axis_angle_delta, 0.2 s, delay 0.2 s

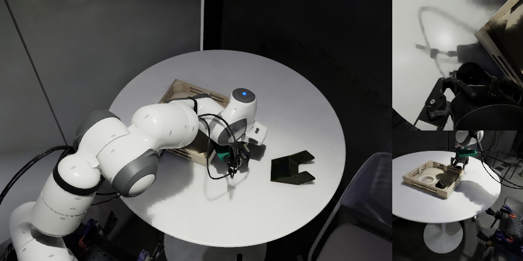R 635 -228 3, 0 0 -100, 63 78 0, 77. Camera -121 -517 1220, 52 31 -80, 52 -86 0

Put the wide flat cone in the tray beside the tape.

position: 0.0 0.0 0.1; rotation: 0.67 0.37 -0.65 0.6; gripper: 3.7
